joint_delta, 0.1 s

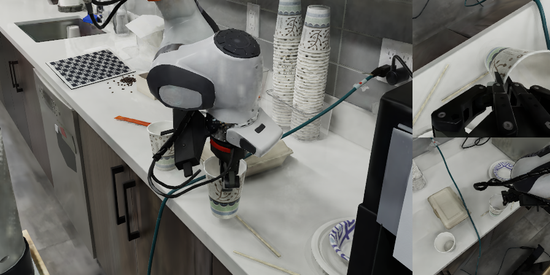R joints -7 3 12 -152 53 160 -15, 450 51 125, 18 30 -94, 46 82 35, 7. Camera -17 -593 620, 49 75 -44, 84 -54 0

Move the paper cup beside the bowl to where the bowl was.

R508488491491489492515499
